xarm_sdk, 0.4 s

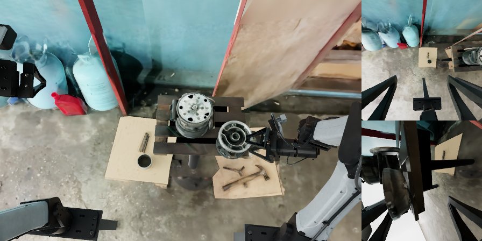R 287 -234 -17, 14 89 -43, -6 -43 -90, 97. L 273 351 310, 48 -1 -88, -2 -100 0, 98. Camera 7 -26 760, 41 4 -91, 9 -100 0
right.set_servo_cartesian([286.7, -234.5, -16.9, -115.7, -0.4, -8.5])
right.set_gripper_position(844)
left.set_servo_cartesian([273.1, 351.4, 310.3, 179.9, -28.6, -1.0])
left.set_gripper_position(850)

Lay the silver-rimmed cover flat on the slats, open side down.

right.set_servo_cartesian([284.6, -245.1, -19.7, -116.1, 0.4, -8.9])
right.set_gripper_position(850)
left.set_servo_cartesian([273.1, 351.4, 310.4, 179.9, -28.6, -1.1])
